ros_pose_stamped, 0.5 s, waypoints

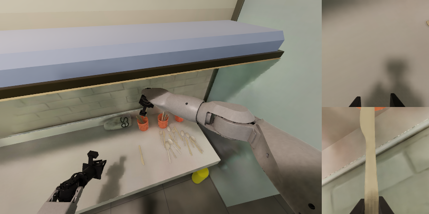R 783 160 266, 51 13 -85, 20 94 27, 12. L 410 396 159, 76 -15 -64, -19 -98 0, 24. Base. Camera 157 61 849, 72 0 -70, 0 -100 0
right_pose: {position: {x: 0.7830, y: 0.1596, z: 0.2662}, orientation: {x: 0.135, y: 0.952, z: 0.104, w: 0.255}}
right_gripper: {position: 0.0122}
left_pose: {position: {x: 0.4097, y: 0.3964, z: 0.1593}, orientation: {x: 0.901, y: -0.085, z: 0.424, w: 0.041}}
left_gripper: {position: 0.0244}
base: {forward: 0.0000, left: 0.0000, turn_left: 0.000}

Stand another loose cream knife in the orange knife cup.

right_pose: {position: {x: 0.7765, y: 0.1616, z: 0.2148}, orientation: {x: 0.136, y: 0.952, z: 0.104, w: 0.255}}
right_gripper: {position: 0.0063}
left_pose: {position: {x: 0.4096, y: 0.3964, z: 0.1591}, orientation: {x: 0.901, y: -0.085, z: 0.424, w: 0.041}}
left_gripper: {position: 0.0254}
